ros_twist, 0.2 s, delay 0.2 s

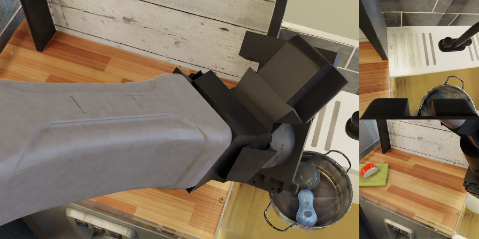R 276 -200 52, 51 -24 -83, -15 -97 19, 4. Camera 15 -171 596, 48 16 -86, 32 -95 0

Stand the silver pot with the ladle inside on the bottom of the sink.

twist: {linear: {x: 0.008, y: -0.034, z: -0.130}, angular: {x: -0.01, y: 0.02, z: -0.03}}
gripper: {position: 0.000}
